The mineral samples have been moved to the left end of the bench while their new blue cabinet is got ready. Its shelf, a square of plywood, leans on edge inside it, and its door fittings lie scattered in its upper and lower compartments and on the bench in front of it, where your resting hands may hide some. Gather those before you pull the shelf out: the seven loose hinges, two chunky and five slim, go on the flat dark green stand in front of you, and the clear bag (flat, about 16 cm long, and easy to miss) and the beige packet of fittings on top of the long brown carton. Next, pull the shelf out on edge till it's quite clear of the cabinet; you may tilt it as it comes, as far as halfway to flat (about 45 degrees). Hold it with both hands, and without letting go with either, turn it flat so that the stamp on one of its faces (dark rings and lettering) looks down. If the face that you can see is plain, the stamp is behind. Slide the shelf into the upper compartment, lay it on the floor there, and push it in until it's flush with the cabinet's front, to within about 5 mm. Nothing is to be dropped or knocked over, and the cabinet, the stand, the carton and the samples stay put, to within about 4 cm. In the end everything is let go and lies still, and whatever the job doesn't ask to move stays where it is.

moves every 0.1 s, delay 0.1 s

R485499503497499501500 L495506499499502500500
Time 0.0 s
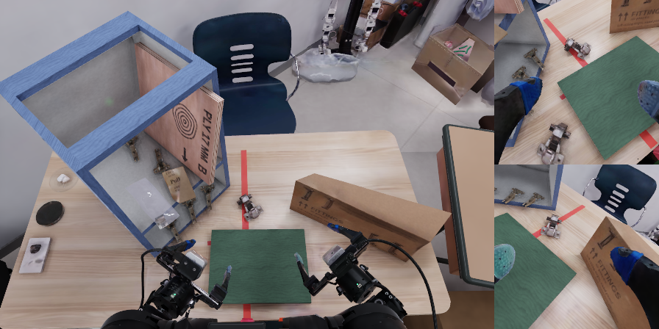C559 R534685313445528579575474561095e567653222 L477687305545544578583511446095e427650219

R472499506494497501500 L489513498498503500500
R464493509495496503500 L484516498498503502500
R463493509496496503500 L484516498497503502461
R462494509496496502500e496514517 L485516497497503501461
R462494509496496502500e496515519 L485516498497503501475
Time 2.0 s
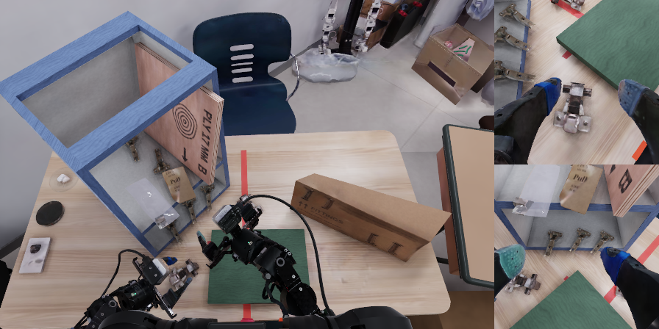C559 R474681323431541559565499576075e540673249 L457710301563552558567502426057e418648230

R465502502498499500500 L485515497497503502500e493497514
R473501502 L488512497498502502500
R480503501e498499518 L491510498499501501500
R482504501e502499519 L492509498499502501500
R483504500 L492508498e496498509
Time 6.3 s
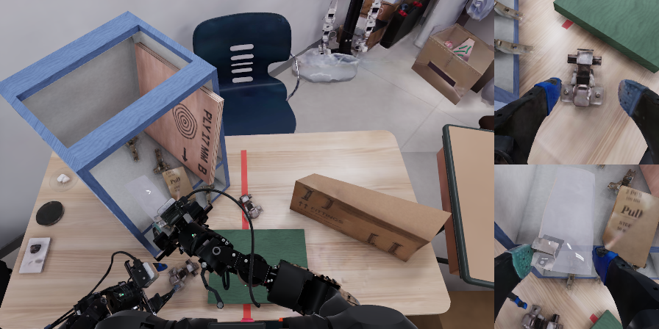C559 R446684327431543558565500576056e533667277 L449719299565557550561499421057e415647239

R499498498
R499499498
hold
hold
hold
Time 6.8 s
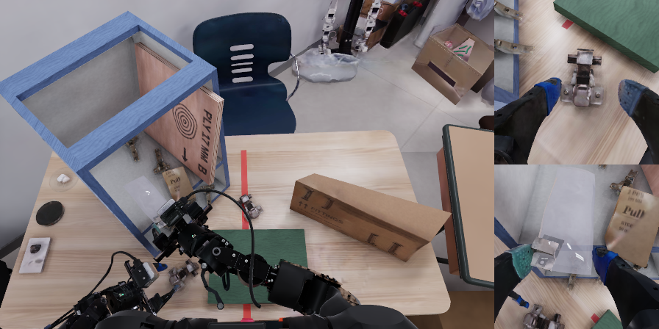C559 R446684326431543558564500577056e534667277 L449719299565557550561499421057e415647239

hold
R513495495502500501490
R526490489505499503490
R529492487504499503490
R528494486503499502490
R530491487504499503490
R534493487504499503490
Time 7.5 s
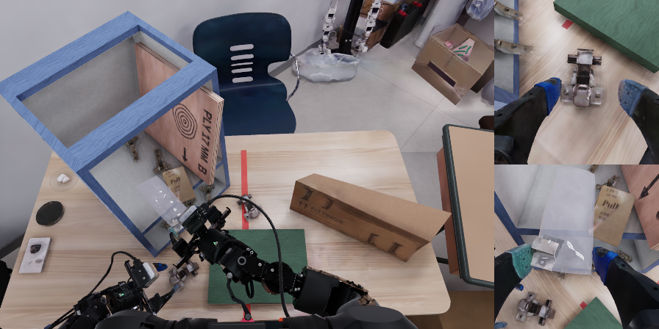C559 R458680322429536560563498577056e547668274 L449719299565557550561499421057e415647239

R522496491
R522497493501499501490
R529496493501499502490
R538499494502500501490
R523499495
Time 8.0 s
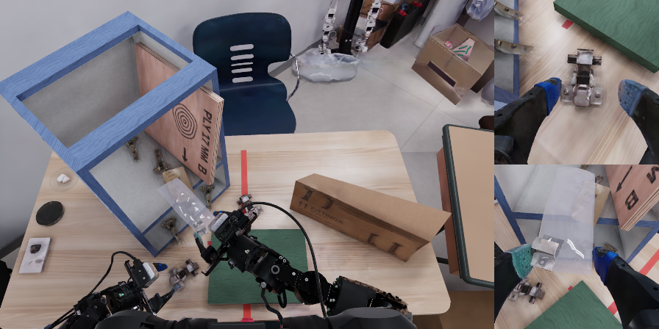C559 R473677319427531561563496578056e562665268 L449719299565557550561499421057e415647239

R523501496
R529500496501500501490
R539503497
R524502497
R524502499500500501490
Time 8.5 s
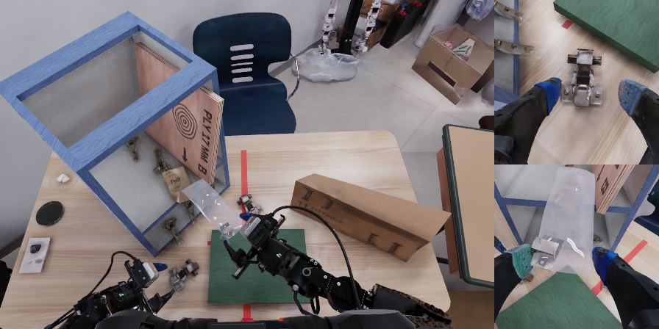C559 R488678318427530562563495577056e575657262 L449719299565557550561499421057e415647239

R529502499e518483485
R539507501e521477483
R525505500
R525506502
R531507502
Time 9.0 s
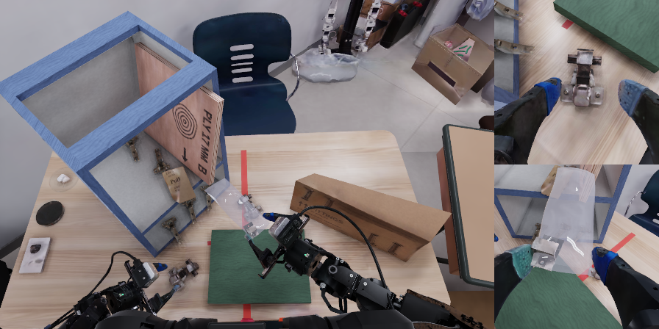C559 R500677318426527561562496578056e583649257 L449719299565557550561499421057e415647239

R541511505499502498490
R527509503499502498490
R526509504499502498490
R532509505
R541512508498503497490
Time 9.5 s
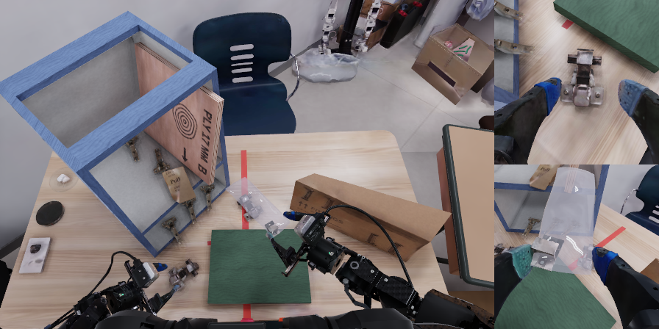C559 R514679320426527562563496577056e588640256 L449719299565557550561499421057e415647239

R527510505498502498490
R526509505498502499490
R532510506498502499490
R541512509498503497490
R528509506499502498490
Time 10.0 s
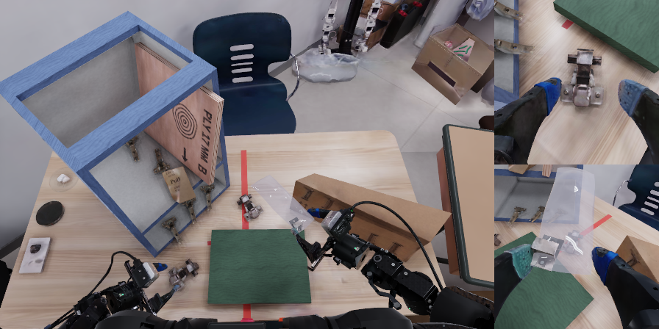C559 R529683324428530563565497576056e590635255 L449719299565557550561499421057e415647239

R528509507499503498490
R532509508498503499490
R540511511498504498490
R527507509499503498490
R527507510499503498490
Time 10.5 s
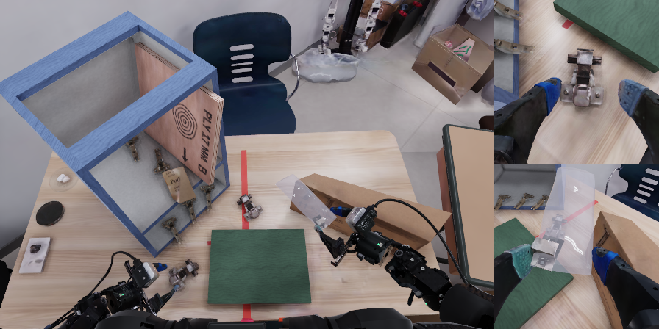C559 R543687327431533564568498574056e590634256 L449719299565557550561499421057e415647239

R531508510499503499490
R539510513499505498490
R525507509499503499490
R525507510499504499490
R530509512498504500490
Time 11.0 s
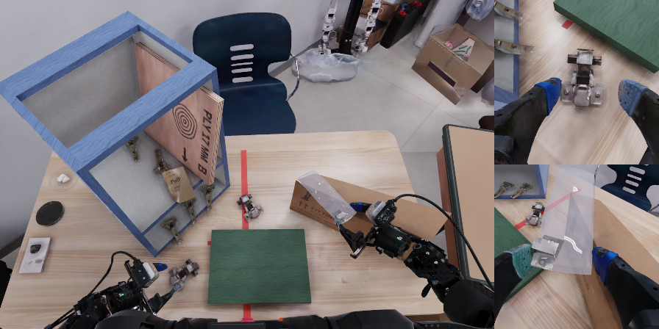C559 R556691332434536566571498571056e590636257 L449719299565557550561499421057e415647239

R538511514497505498490
R526506510499505499490
R522508509498506499490
R523514509495506499490
R518513506496504498490
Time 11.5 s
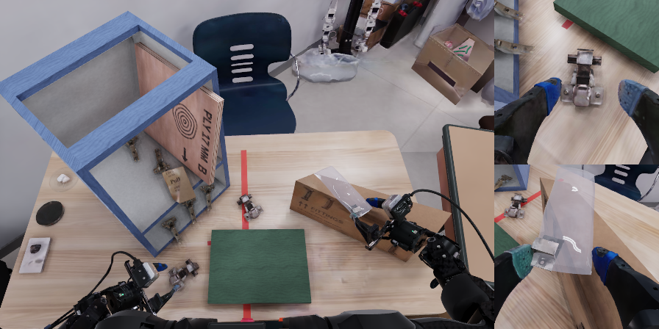C559 R568694337439540569575500566056e588640260 L449719299565557550561499421057e415647239

R508509502498502499490
R501506499499501500520
R500503499499500500520e501496504
R500503499499500500517e502494505
R502502499
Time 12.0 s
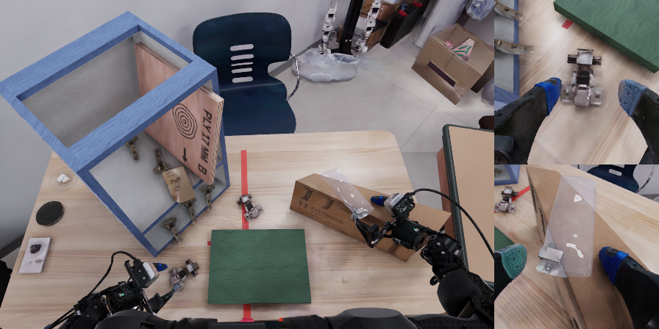C559 R570697339441542569576501565073e586642262 L449719299565557550561499421057e415647239

R504500499
R504499498
R508492493
R511486487
R493483493502501501500
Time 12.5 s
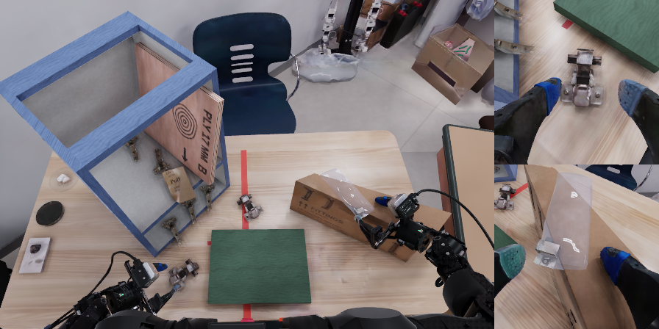C559 R573696337442543569577500564074e588639262 L449719299565557550561499421057e415647239

R472486499504502503500
R464491499503500504500
R464496499500499503509
R466495502500501502509
R461495502500500502505
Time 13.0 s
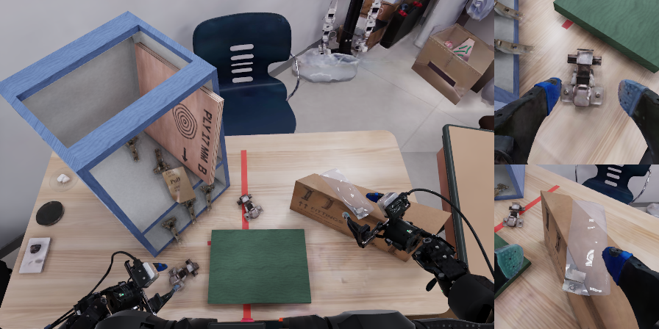C559 R562689337443538573579498562080e590634259 L449719299565557550561499421057e415647239

R472498500
R472498500500500502500
R467498502
R458497502499500503500
R470498500499500503500
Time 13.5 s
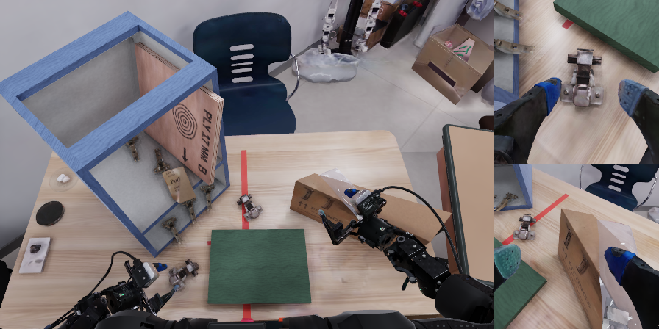C559 R547688338444538574579497561083e590635259 L449719299565557550561499421057e415647239

R470496501500500503500
R466498502
R457496501499500503500
R470498500
R469499499
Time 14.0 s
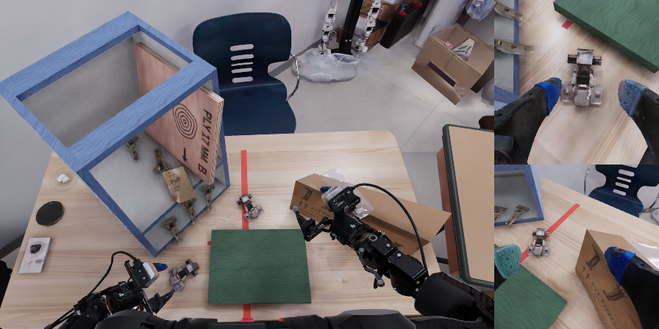C559 R532686340444536575580499560083e587641261 L449719299565557550561499421057e415647239

R465500500
R456497499
R469498498
R469499497499500502500
R464500498
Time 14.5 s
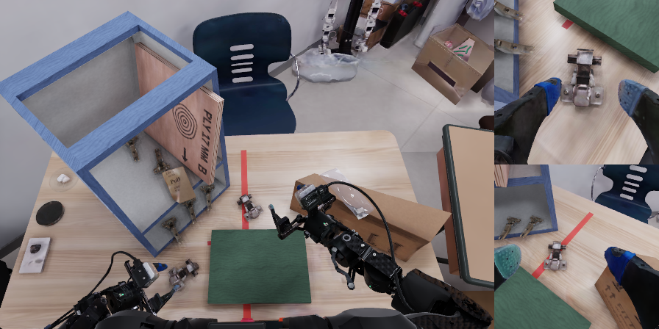C559 R518685340445536575581499559083e582649264 L449719299565557550561499421057e415647239

R454498497499498503500
R468498497
R469500497
R464501498
R455499497499499501500
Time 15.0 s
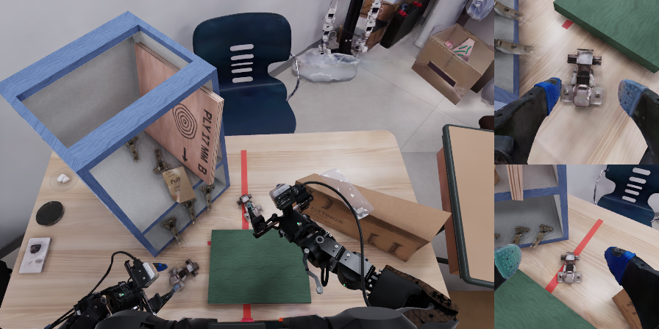C559 R503683340446535576581499558083e575656268 L449719299565557550561499421057e415647239

R469500497
R470502497
R467504498
R457501496
R470502497e476511505
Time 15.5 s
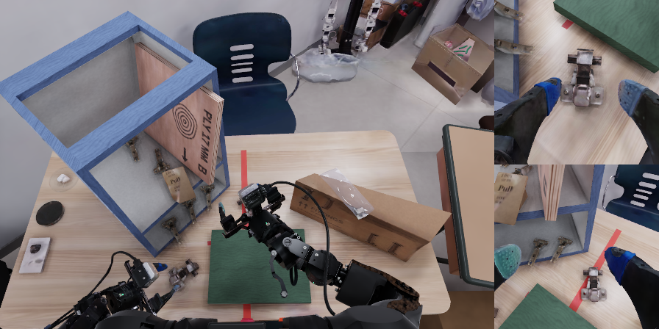C559 R487682340445534576581500558083e563662273 L449719299565557550561499421057e415647239

R471502497e474511502
R466504497499500500500
R459503495
R469504495
R475502497
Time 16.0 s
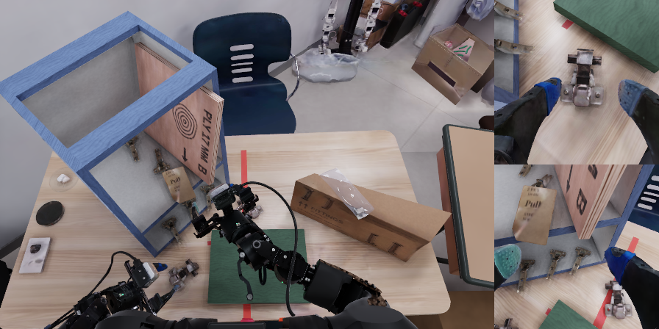C559 R472681340446534577582501557083e549667275 L449719299565557550561499421057e415647239

R477502498e479503501
R476501496e479503499
R480502496
R484505495
R486503495
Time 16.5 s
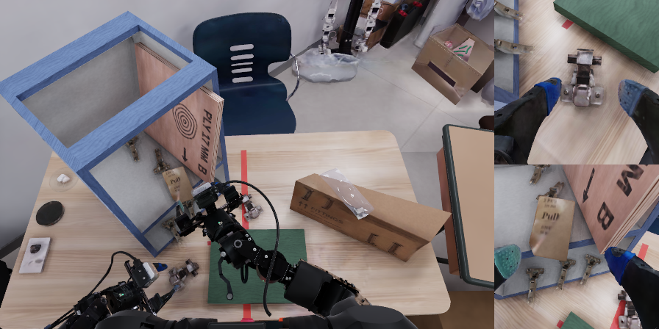C559 R464681340446534577582501557083e540668276 L449719299565557550561499421057e415647239

R487502496
R486501496
R486501496500498500500
R487500496
R490500496
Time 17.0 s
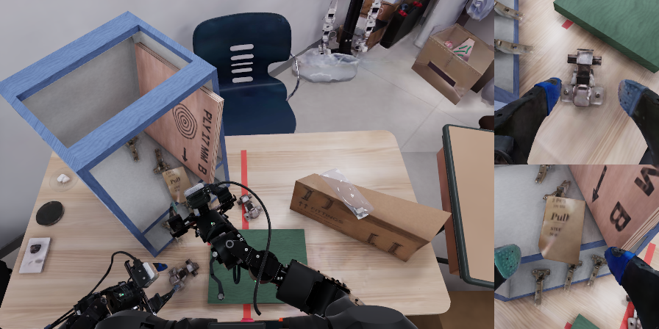C559 R460682340446535577582502557083e537668276 L449719299565557550561499421057e415647239

R492499496
R494499497
R494499497
R494499497
R496499498
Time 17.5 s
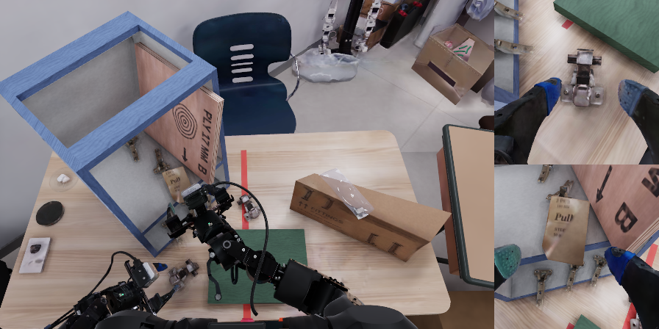C559 R458682339446535576582501558083e536668276 L449719299565557550561499421057e415647239

R498500498
hold
hold
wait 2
R496505508 L506511506500502500500
R491511515 L512521511500504500500
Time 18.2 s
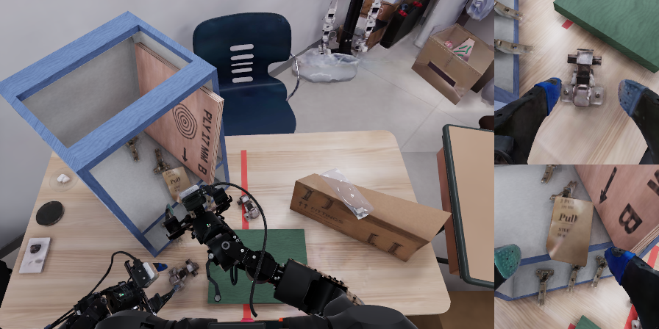C559 R457682339445534576581501558083e535668277 L449720299565557549560500420057e415648240

R490513516 L516521514500503499500
R492512515 L513519512
R493511513 L511517510500501500500
R493511512 L511516507e509511516
R496507507500500500460 L506508505500500499460e503504512
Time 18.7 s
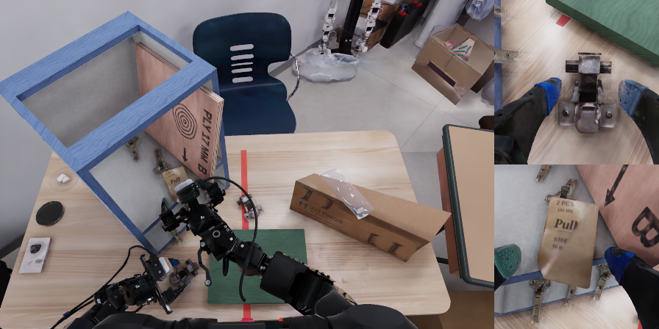C559 R453687346445534576581500558083e529666279 L455730304567558546557500418057e421657245

R499502503500500499460 L502502502500500500460
R500500500499500500460e503497507 L500500501500500500460
R500500500500500500460e504496507 L501500501501500500476
R502495498501499499460 L500495499500500500479
R504490496501500500460 L497490498500500500479
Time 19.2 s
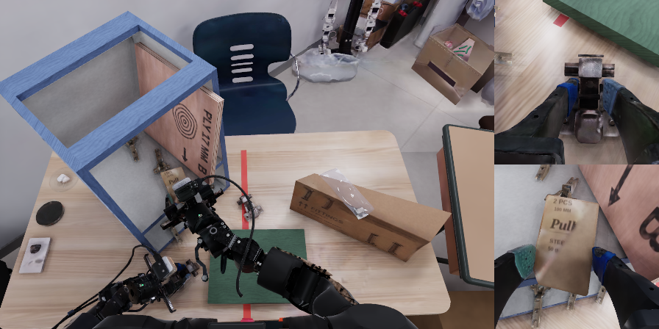C559 R452688347445535576581501559052e528664281 L456731305567558546557499418022e421657248

R505483491500500500460 L495482496500501500479
R505478488 L494476498e482478497
R502485491 L498483499e488484500
R500494495 L502494498
R499501497 L505498499
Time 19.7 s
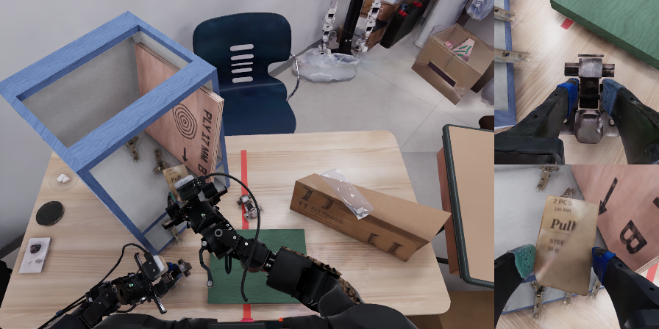C559 R455682345446535576581500558052e532665282 L452725303566559546557500418022e416651246

R500501497 L502499500
R500501497 L502499501
R500501498
R499501498
hold
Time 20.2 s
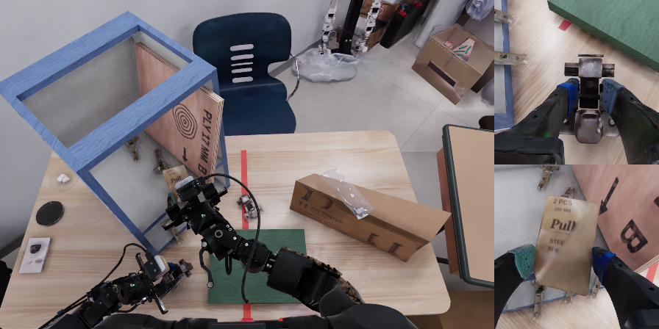C559 R455682344445535576581500558052e533665282 L453724303567559546556500417022e416651246

hold
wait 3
R512498491500501501490
R524496482
R526498480500501501490
R526497481501501501490
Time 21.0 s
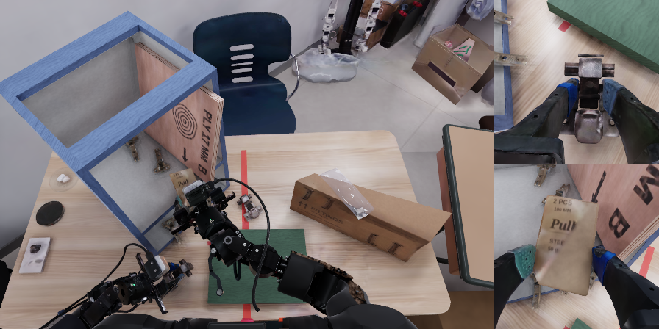C559 R461681341446534577582501557052e539666279 L453724303567559546556500417022e416651246

R529496481501502501490e523509473
R533497482e523509468
R522498488
R523498491500502501490 L512498499500503499490
R528496490 L524495498500506499490e498498506
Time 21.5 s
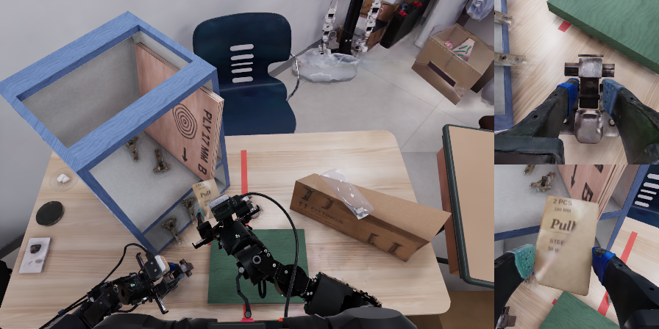C559 R475680333448534578584501555052e551669269 L454724303567559545556500417022e416651246

R536498489e525498471 L532493497501508499490e499499507
R524497493501501501490e513500474 L521494498501506500490
R524497494 L520497499501505501490
R531496494501502501490 L527497498500507501490
R539497494501503500490 L535495498500509500490
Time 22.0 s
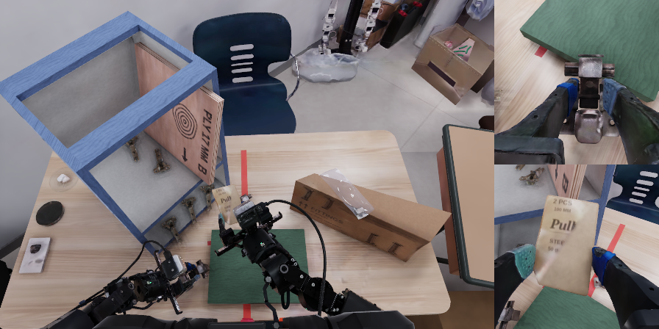C559 R489679329449533579584502554052e561667260 L466722302572558539548499412022e416652248

R524498495 L525495499501507500490
R524498497e515491483 L524497498501506500490
R530497496501500501490e519486480 L528500497500507501490
R540499497501503500490 L536498497500508499490
R526499498 L525497499501506499490
